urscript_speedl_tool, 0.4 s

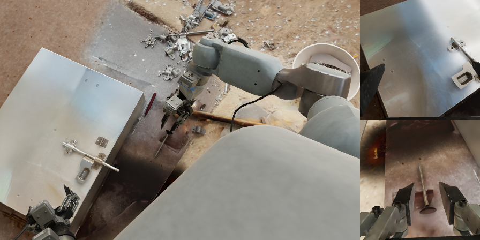R -45 1113 340, -44 72 -55, -79 -1 61, 31. L -358 969 109, -46 59 67, 82 -1 57, 101. Camera 1200, 0 95 32, 100 0 0

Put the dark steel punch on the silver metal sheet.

speedl(in_tool([-0.014, -0.001, 0.031, 0.15, -0.04, -0.13]), a=5) # right
rq_move(180) # right
speedl(in_tool([0.000, 0.000, 0.000, 0.00, 0.00, 0.00]), a=5) # left
rq_move(0) # left
